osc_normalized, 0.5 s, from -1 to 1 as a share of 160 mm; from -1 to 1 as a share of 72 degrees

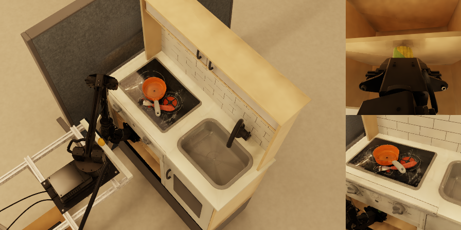R 244 97 -206, 78 -12 -62, 14 99 -2, 33. Camera -107 -574 1390, 28 36 -89, 79 -62 0

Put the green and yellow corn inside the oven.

[0.008, 0.003, -0.027, -0.004, 0.002, 0.002, 1.00]
